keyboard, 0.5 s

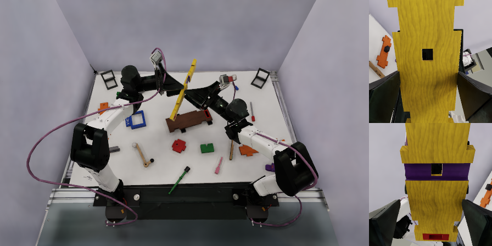R 11 619 499, -79 -29 54, 0 88 48, 93. L -18 614 526, 99 -9 11, -3 -89 -46, 84. Camera 961, -1 86 51, 100 1 0

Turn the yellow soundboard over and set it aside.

R> w1 L> a1 r2 i1 x40
